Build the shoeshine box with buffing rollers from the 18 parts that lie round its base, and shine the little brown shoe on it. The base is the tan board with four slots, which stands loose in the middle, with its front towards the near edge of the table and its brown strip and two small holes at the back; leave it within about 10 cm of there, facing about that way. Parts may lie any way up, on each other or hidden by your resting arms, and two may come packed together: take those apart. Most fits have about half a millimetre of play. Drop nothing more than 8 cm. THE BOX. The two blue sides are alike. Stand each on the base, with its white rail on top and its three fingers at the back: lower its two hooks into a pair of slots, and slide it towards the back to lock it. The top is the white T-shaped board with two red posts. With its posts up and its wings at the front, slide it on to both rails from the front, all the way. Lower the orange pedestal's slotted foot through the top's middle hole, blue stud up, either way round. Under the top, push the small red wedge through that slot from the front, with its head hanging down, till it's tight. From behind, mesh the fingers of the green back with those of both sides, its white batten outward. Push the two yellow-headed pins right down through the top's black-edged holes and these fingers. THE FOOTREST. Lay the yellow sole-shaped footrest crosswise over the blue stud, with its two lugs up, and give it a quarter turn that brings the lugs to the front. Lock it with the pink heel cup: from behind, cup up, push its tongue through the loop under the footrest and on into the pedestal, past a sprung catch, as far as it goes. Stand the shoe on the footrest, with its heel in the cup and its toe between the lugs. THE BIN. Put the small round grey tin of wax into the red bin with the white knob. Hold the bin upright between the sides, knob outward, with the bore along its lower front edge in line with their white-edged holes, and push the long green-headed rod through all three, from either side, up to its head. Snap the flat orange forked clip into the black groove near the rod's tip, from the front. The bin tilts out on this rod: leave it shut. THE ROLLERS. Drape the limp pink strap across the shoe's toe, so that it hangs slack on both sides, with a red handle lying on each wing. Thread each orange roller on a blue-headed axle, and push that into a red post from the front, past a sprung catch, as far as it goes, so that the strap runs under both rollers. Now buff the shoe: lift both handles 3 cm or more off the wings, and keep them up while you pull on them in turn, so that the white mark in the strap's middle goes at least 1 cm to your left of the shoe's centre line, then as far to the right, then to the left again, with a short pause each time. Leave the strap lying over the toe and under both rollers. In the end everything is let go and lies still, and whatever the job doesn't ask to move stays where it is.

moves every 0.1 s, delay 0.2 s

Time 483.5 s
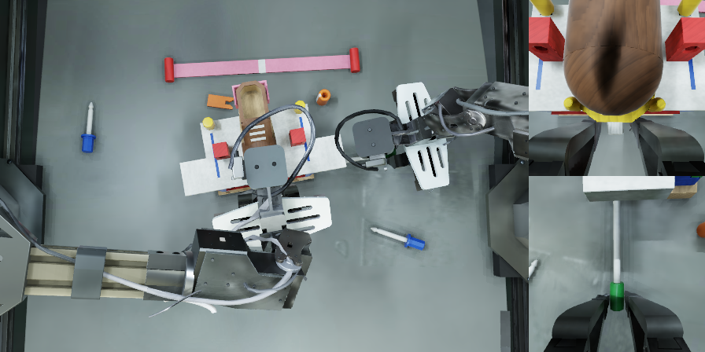C586 R546673273477597490515493401015 L501661254494588548402503482025

L500503498
L500503498
L499504497
L501491491
R498498502 L503479485499501500500
R499499501 L503469478
L502463473
L501454477498502495500
L500447485497502490500
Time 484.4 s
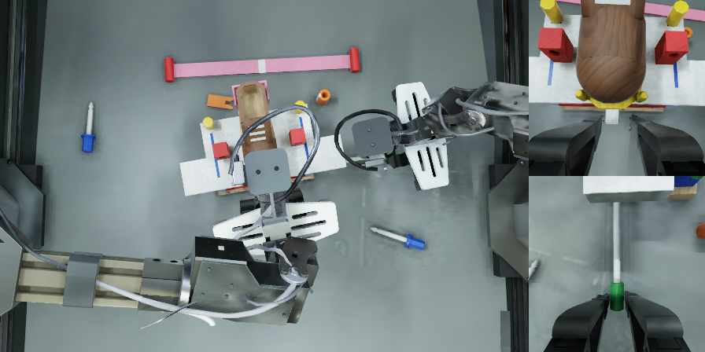C586 R546673273477597490515493401015 L503653252494588548402504481025

L500440495496501486500
L500437499496501485500
L499438501495501484475
L498439501494501483475
L489446507488499480488
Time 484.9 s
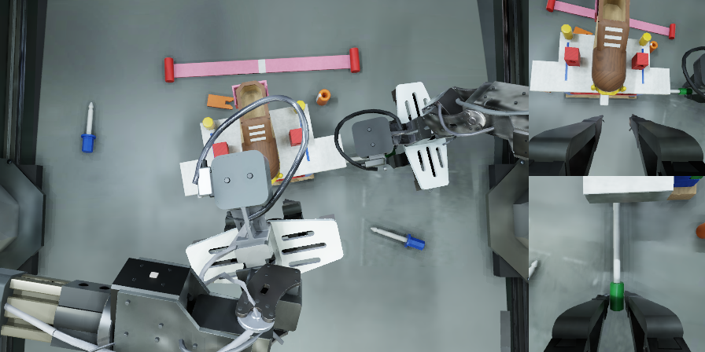C586 R546673273477597490515493401015 L503627247511589544404521481018

L481454512483498478500
L470483521476492478500
L463510526472488481500
L471544520476488493500
L480567512482490504500
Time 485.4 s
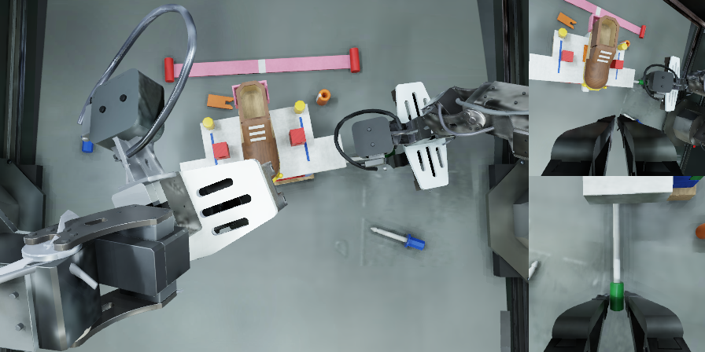C586 R546673273477597490515493401015 L495605253540588525417546468000

L491581501489495514500
L495581497493498518500
L496580497495499520500
L496576498496499519500
L496563499497499515500
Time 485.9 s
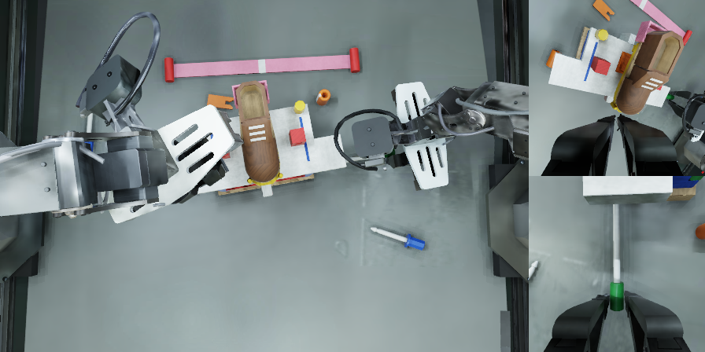C586 R546673273477597490515493401015 L487627259532594512420534450000

L496553498497500511500
L496545498498500508500
L496543499498500506500
L496532498498500505500
L496524497498500504500
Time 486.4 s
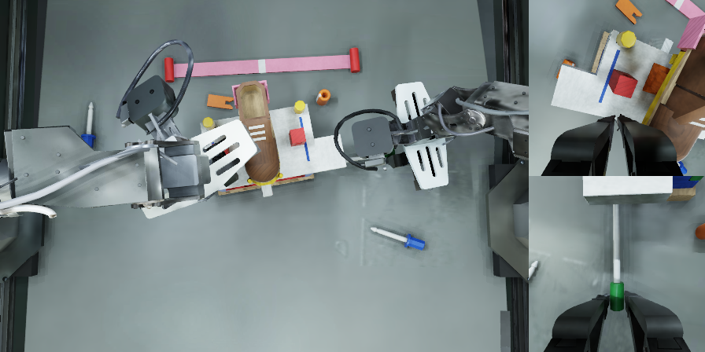C586 R546673273477597490515493401015 L487646259519598510417522449000

L496515498499500503500
L497510498
L497510498
L496510497
L498510497
